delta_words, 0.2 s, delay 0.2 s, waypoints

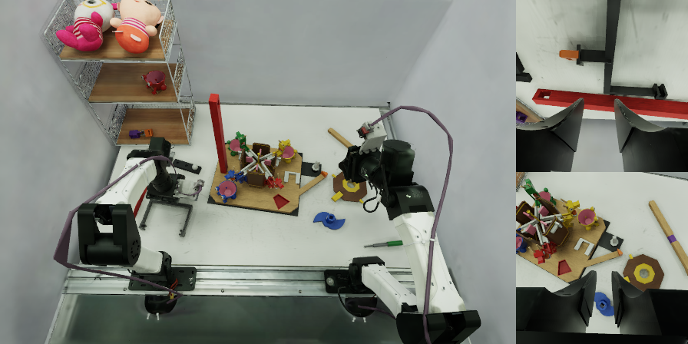R 276 688 440, -30 49 82, 95 5 32, 20. L -306 871 427, 1 100 8, -14 8 -99, 42. Camera 953, 2 86 51, 100 -3 0

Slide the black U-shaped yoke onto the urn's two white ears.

R right 26 up 31 near 51 tipnear 6 close 1 L down 2 near 8 tipnear 2 cw 1 tipleft 1
